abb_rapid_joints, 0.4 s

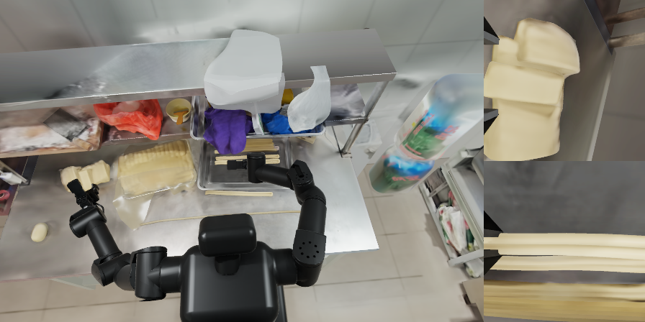R joints -77 -19 106 -71 -26 49 13, 618 -125 33, 56 -2 -83, 83 -3 56, 12. L joints -14 36 24 -65 26 32 -2, 496 701 73, 72 44 -53, 52 -85 0, 63. Camera -159 -40 1373, 51 -2 -86, -6 -100 -1
T_ROB_R: MoveAbsJ [-76.5,-19.3,105.6,-70.6,-25.6,49.1,13.0], vmax, fine, tool0;
T_ROB_R: g_MoveTo 12.3;
T_ROB_L: MoveAbsJ [-14.2,36.4,23.6,-64.7,25.9,32.0,-1.7], vmax, fine, tool0;
T_ROB_L: g_MoveTo 62.9;

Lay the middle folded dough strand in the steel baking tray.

T_ROB_R: MoveAbsJ [-76.1,-18.4,106.0,-68.1,-25.0,47.1,13.6], vmax, fine, tool0;
T_ROB_R: g_MoveTo 26.6;
T_ROB_L: g_MoveTo 62.5;
